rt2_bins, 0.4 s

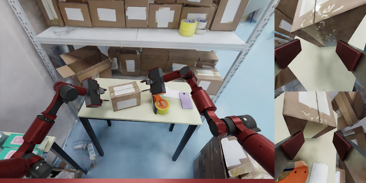R 732 -39 130, 27 74 -61, 84 12 52, 59. L 667 205 110, 51 -48 -71, -86 -26 -43, 69. Base. Head 0 45. Camera 93 -1 717, 71 0 -70, 0 -100 0

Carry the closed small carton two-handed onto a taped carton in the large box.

0 129 137 101 117 111 147 63 130 122 116 128 128 128 63 128 128 128 128 128
